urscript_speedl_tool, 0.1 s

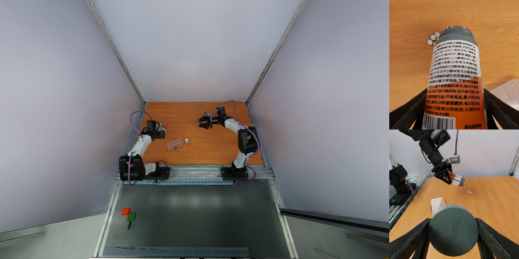R 41 756 500, -98 20 -7, -6 6 100, 50. L -286 857 456, 9 86 49, 99 -6 -9, 53. Camera 967, 0 86 50, 100 0 0

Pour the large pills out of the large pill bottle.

speedl(in_tool([0.000, 0.000, 0.000, 0.00, 0.00, 0.00]), a=5) # right
rq_move(233) # right
speedl(in_tool([0.053, 0.086, 0.040, -0.42, 0.36, 0.45]), a=5) # left
rq_move(222) # left
